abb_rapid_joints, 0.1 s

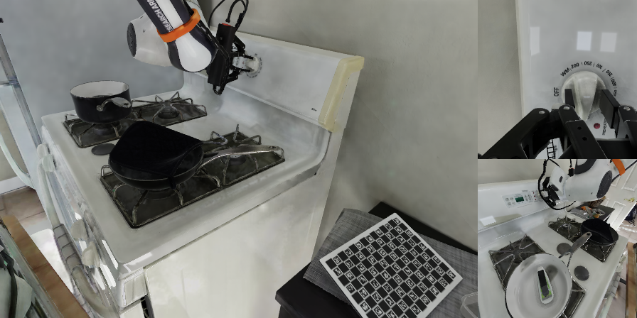R joints -31 18 41 -119 -144 142 52, 739 64 217, 95 -18 -26, -25 3 -97, 33. Camera 72 -467 409, 66 54 -53, 65 -76 4
MoveAbsJ [-30.9,18.2,40.8,-119.4,-144.4,142.0,51.6], vmax, fine, tool0;
g_MoveTo 33.0;

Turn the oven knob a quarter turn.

MoveAbsJ [-31.1,17.9,40.5,-118.9,-143.8,144.3,51.0], vmax, fine, tool0;
g_MoveTo 40.3;
